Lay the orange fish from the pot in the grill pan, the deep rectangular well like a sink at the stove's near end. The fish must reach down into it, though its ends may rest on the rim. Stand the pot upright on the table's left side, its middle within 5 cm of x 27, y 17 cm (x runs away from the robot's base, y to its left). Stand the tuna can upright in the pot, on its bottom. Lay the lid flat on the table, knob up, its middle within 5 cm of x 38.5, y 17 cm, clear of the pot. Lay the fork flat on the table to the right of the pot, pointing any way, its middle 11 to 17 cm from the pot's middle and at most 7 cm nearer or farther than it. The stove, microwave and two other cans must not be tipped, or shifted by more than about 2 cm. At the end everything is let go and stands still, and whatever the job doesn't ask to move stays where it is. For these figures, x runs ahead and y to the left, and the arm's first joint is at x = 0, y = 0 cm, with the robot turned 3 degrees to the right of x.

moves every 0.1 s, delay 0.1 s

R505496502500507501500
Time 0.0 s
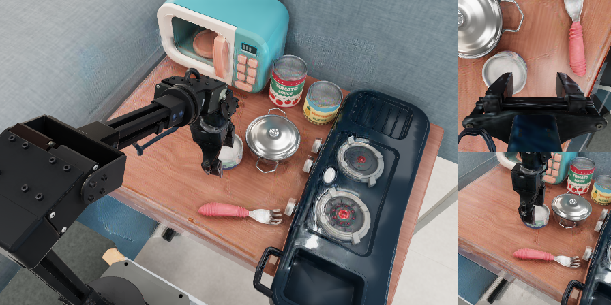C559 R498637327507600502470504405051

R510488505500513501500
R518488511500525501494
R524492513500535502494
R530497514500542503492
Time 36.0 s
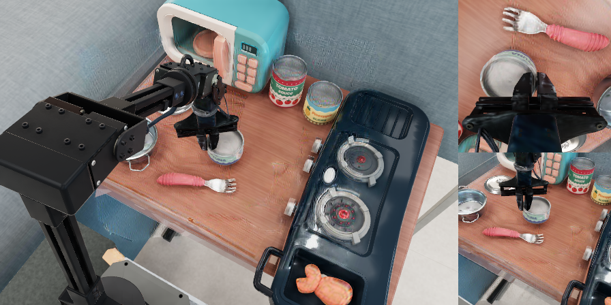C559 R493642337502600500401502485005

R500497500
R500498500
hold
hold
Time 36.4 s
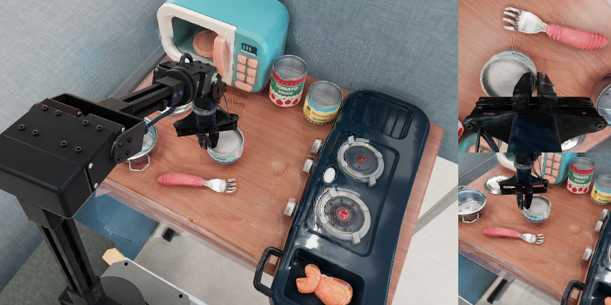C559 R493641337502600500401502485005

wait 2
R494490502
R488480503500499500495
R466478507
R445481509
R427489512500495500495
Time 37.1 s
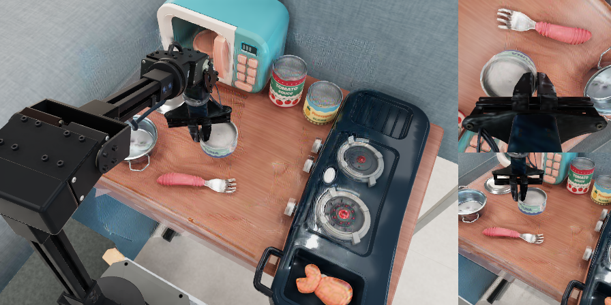C559 R487634337502600501401502489005

R421494514501494500495
R427503511499494500495
R434507508498493500495
R454512504498494500495
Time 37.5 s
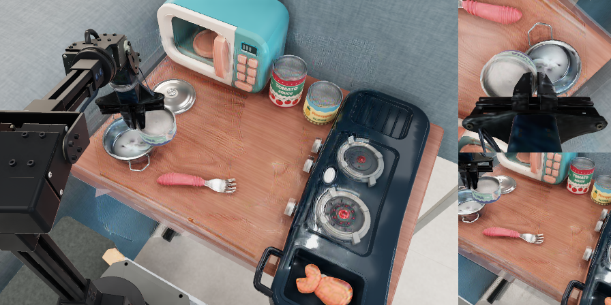C559 R461631341501600502401501489005

R470516502499495500495
R486513501
R494507500
R496504501
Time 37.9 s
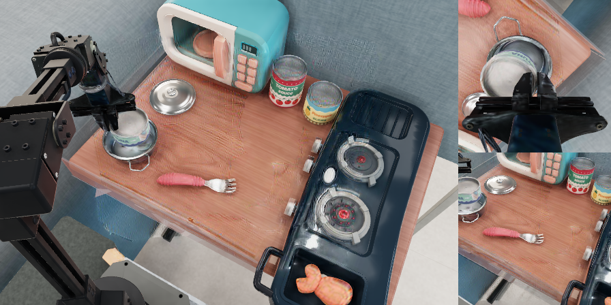C559 R452634341500600500401500485005

R497504501
R497504501
R497504501
R498503500
R499502500
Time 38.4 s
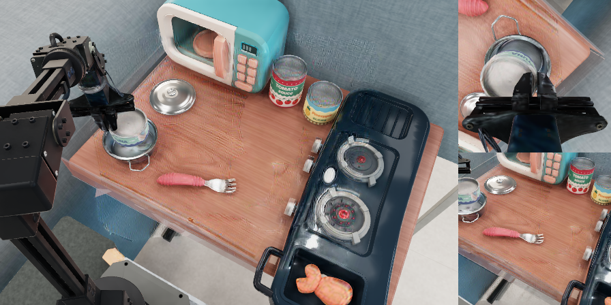C559 R451634341500600500401500485005

hold
hold
hold
R499509500
R499517500
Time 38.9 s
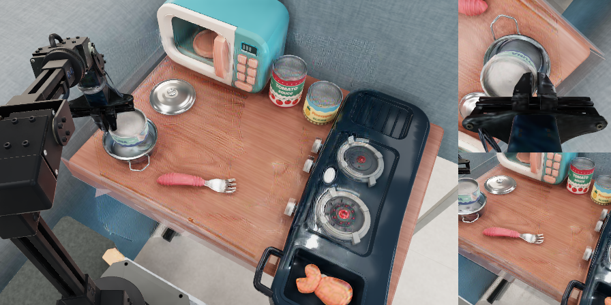C559 R451635342500600501401500485005

R500523498
R500525498
R500520499
R500516498
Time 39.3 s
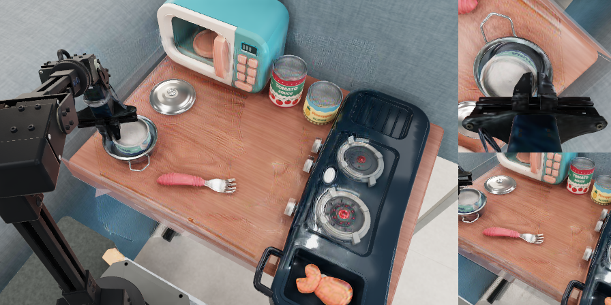C559 R451643342500600501401501485005

R500508499498500499514
R500503499499500500507
hold
hold
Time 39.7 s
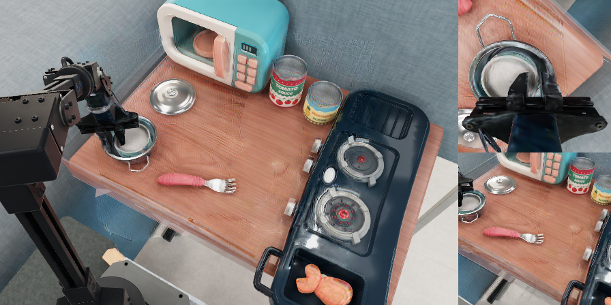C559 R451646341501600500401501485013

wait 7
R501490501
R501480502501500500500
R500470502502500500512
R499462502502500500512
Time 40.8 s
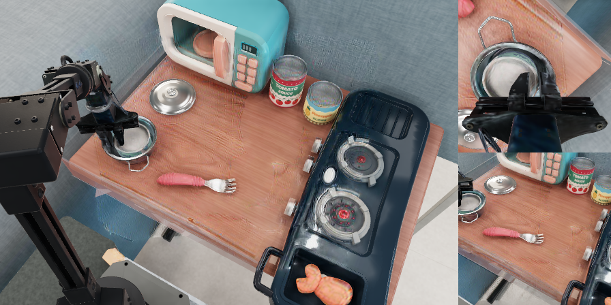C559 R451643341501600498401501485016

R499456502503500500526
R500456502502500501520
R500465501502500501519
R500474501502500500510
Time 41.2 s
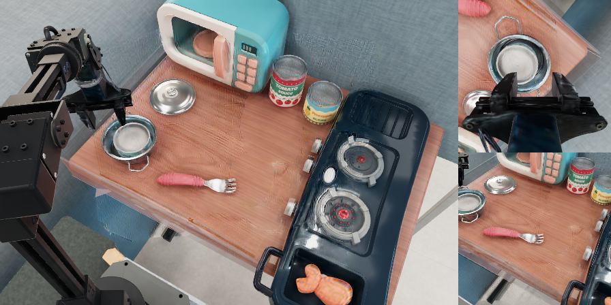C559 R451630342501600499401501485043

R500486500501500500505
R499492501
R499496500
R500496499
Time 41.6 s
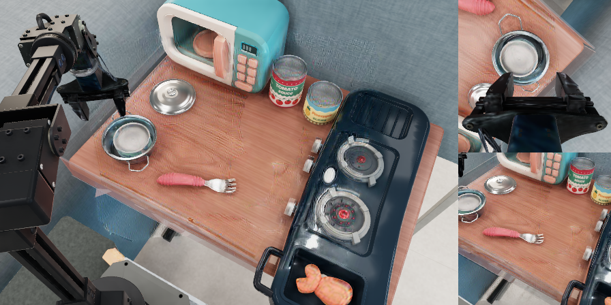C559 R451626342501600500401501485050

R500497499
R500497499
R500497499
R499498500
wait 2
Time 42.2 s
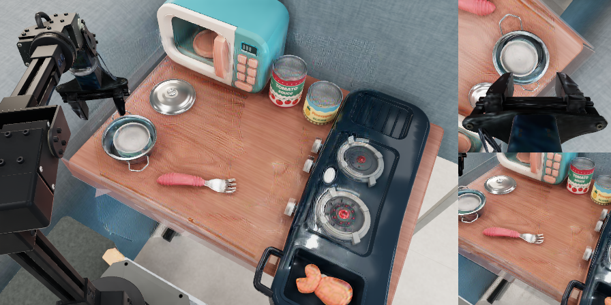C559 R451625342501600500401501485050

hold
hold
hold
hold
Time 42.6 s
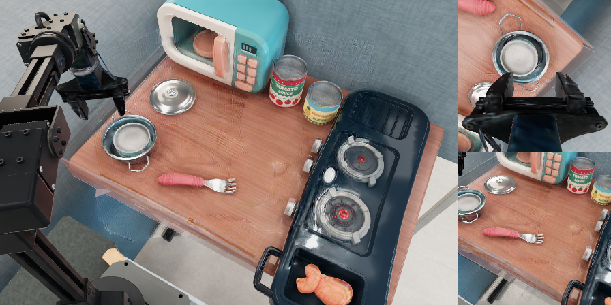C559 R451625342501600500401501485050

hold
hold
hold
hold
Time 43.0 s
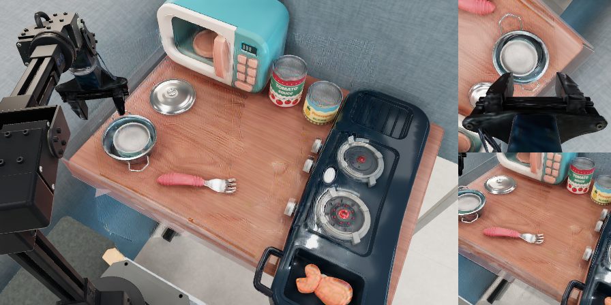C559 R451625342501600500401501485050

hold
hold
hold
hold
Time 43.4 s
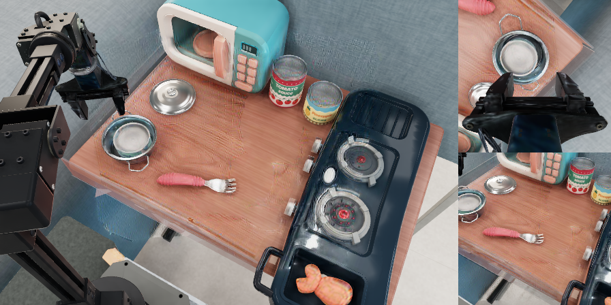C559 R451625342501600500401501485050

done
